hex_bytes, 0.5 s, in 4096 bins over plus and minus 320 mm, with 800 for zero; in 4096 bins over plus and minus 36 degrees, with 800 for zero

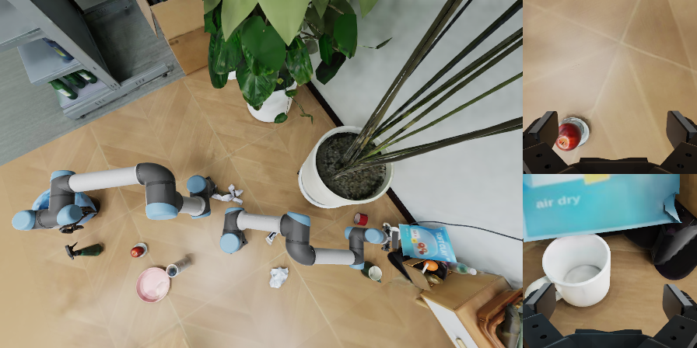R 788 1286 -115, 71 70 -12, -18 0 -98, 85. L -898 1072 1, 0 100 1, 59 -1 81, 85. Camera 1437, 0 97 22, 100 0 0

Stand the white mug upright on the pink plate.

8127FE871800800800787800800800800800800002
